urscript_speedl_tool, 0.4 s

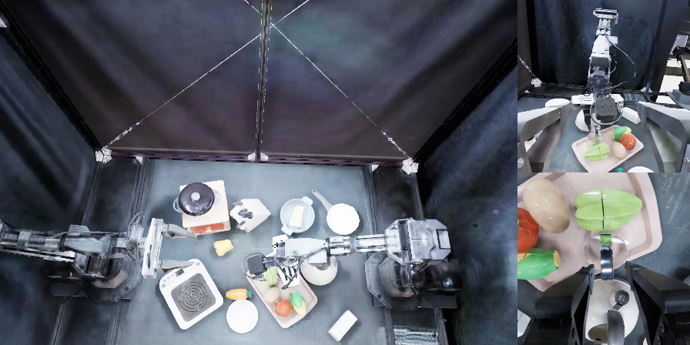R 115 1147 235, -1 100 0, -22 0 98, 30. L -148 928 235, 100 -2 -2, -3 -9 -100, 63. Camera 1229, 3 90 44, 100 -3 0

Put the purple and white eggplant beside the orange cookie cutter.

speedl(in_tool([0.002, 0.000, -0.003, 0.00, 0.00, 0.00]), a=5) # right
rq_move(166) # right
speedl(in_tool([0.000, 0.000, 0.000, 0.00, 0.00, 0.00]), a=5) # left
rq_move(0) # left
